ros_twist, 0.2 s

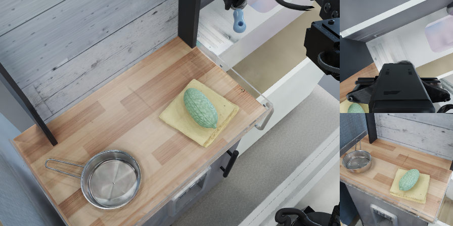R 370 -208 111, 19 -7 -98, -41 -91 -1, 10. Camera 100 171 552, 35 -29 -89, -66 -75 -1

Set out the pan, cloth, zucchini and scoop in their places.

twist: {linear: {x: 0.103, y: -0.026, z: -0.153}, angular: {x: 0.04, y: 0.05, z: -0.32}}
gripper: {position: 0.000}
